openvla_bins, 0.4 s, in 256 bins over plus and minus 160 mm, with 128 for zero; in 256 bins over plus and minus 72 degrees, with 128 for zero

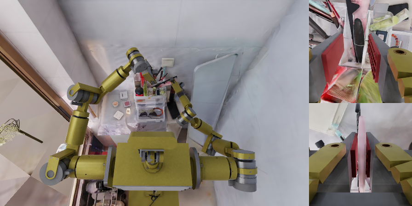R 124 -164 1191, -22 -61 76, 49 60 63, 7. L 2 -151 1118, 30 24 92, 18 94 -30, 29. Camera 1242, 0 -50 -87

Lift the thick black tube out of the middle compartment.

128 128 128 128 128 128 3 135 134 151 126 130 130 78
